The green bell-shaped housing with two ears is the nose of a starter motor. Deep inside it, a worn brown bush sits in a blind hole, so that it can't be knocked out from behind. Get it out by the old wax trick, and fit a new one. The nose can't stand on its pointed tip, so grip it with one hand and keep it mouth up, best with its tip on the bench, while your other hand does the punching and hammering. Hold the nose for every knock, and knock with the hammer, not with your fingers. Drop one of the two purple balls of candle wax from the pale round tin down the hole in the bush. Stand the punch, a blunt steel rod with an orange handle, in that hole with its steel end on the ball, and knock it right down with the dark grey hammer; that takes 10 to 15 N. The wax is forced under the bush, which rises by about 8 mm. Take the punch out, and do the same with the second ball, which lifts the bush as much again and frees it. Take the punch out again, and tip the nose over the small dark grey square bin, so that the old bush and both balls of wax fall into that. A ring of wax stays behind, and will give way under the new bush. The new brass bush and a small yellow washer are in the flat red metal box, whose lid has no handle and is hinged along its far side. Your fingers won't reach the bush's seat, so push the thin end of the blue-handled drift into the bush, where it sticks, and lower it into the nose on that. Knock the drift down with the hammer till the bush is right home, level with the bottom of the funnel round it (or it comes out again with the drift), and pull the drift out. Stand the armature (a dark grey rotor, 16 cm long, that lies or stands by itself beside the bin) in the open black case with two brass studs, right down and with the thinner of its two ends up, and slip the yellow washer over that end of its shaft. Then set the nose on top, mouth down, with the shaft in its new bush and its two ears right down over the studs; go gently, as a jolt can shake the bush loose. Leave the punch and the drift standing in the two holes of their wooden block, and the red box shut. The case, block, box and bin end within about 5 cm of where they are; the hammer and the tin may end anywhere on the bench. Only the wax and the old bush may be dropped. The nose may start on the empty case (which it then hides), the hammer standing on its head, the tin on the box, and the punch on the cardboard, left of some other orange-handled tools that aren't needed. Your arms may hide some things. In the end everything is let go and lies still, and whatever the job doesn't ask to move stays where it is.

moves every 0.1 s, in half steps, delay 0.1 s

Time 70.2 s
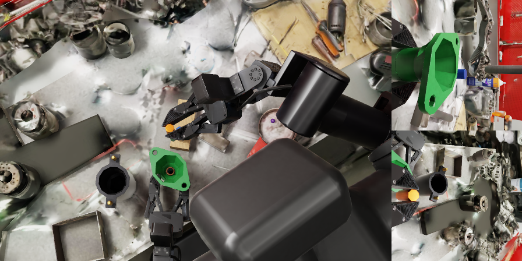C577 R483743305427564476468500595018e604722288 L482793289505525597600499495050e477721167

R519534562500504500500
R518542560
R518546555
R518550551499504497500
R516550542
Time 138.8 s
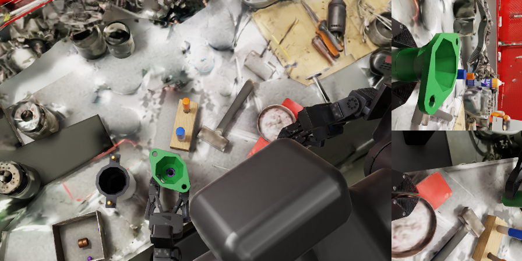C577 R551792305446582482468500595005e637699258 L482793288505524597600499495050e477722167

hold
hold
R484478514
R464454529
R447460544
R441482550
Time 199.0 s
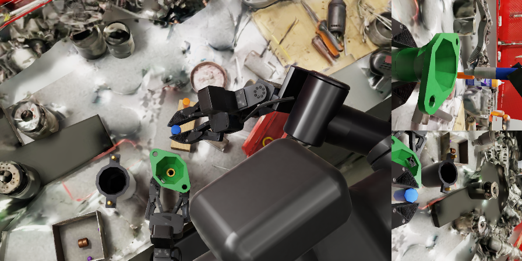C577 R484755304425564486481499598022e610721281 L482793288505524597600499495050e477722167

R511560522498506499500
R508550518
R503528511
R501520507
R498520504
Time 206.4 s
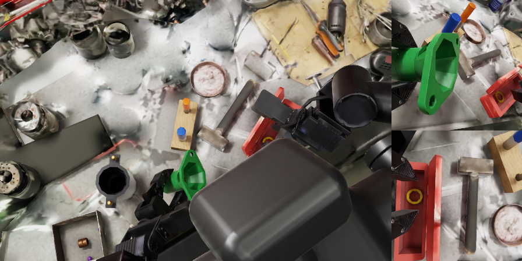C577 R546793309481598511553501585045e632696293 L486789282525573564554544428050e452712162

R499514497 L508498511493512512490
L505504507484518521490
L509498516485520524490
L509496521487522525490
L508500518485522524490
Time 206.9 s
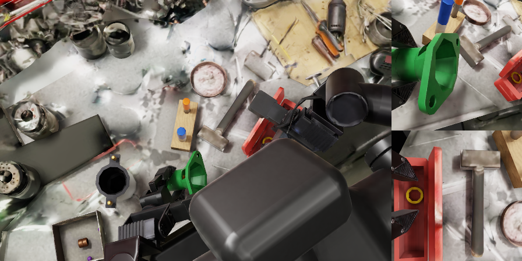C577 R546795308483598510554501584045e630700292 L487792282520585549533542415050e451718170

L505502516484520526490
L506502514484520526490
L509502514484518526490
L506502510484518526490
L510504507484518526490
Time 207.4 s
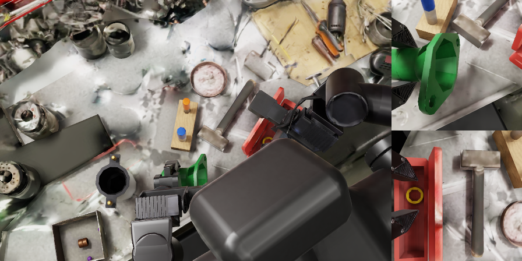C577 R546795308483598510553501584045e630700292 L487794283504595531509530405050e452724184

L507512508490514519490
L510518507494508511490
L504520502495506509490
L504512500498504504490
L504508502
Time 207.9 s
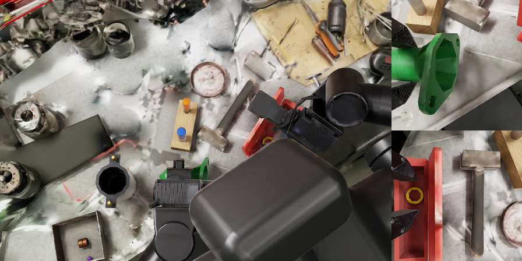C577 R546795308483598510553501585045e630700292 L488798283496597525498524403050e454727191

L504510502
L502510501
L504510500
L503510499
L504510500
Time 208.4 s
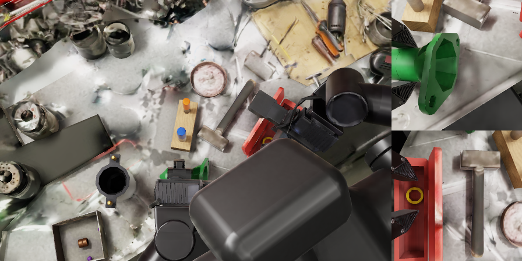C577 R546795308483598510553501585045e630700292 L487801284496597525498525403050e455728191

L503508499
L503502499
hold
L504502497
L504502497
hold
L504502497
L504502497
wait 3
R500512500 L501500498498500499533
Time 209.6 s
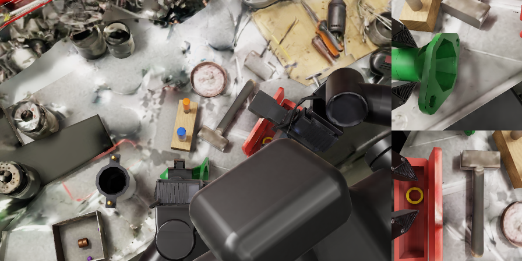C577 R546795308483598510553501585045e630700292 L488802284496597525498525403050e455728191

R501524498 L501500498498500499533
R502530496 L500500500499500502529
R502528496 L497498501499500502512
R502524496 L500468496
R501518498 L498438492
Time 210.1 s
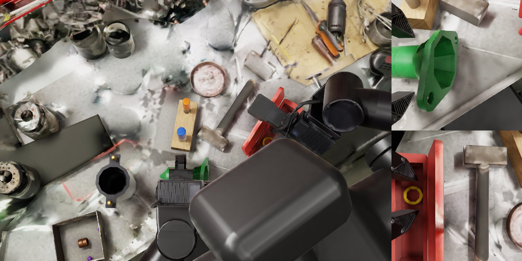C577 R547801308483598510553501585045e629702291 L488800283496597523498523403082e455728191

R500516500 L499424493504498500500
R497510501 L498452495
R496508503 L482464483509488496500
R498512504 L462458469515476492500
R499508502 L470472471511482497500
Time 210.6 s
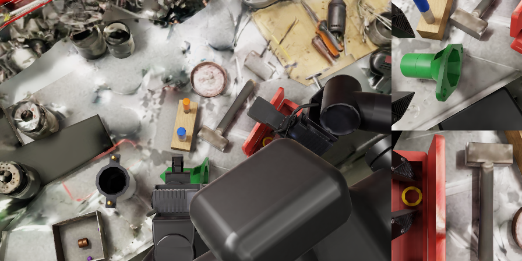C577 R547804307483598510553501584045e628703290 L486788280496596529505529404082e453725186

L471484469511480497500
L460482469517472493500
L454484455518470492500
L455484453518470492500
L456484451516468491500
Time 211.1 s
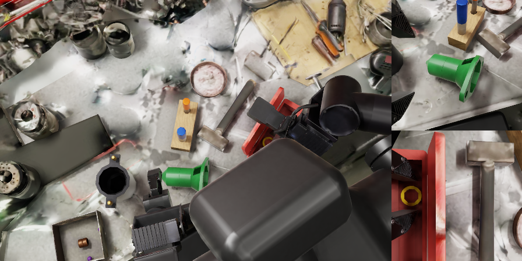C577 R547805307483598510553501584046e628703290 L475782272493589544531544416082e451716168

L455484453518468492500
L455482453517470493500
L456484451515470492500
L455484453518470492500
L453484452518470492500
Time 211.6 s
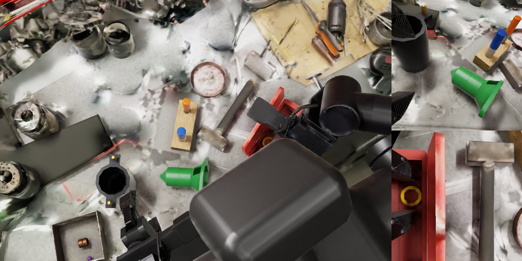C577 R547805307483598510553501585046e628703290 L464777263485580558557555439082e451701152

L455484453515470492500
L453484452515468492500
L454486455518468492500
L451488451517468493500
L450492449515468492500
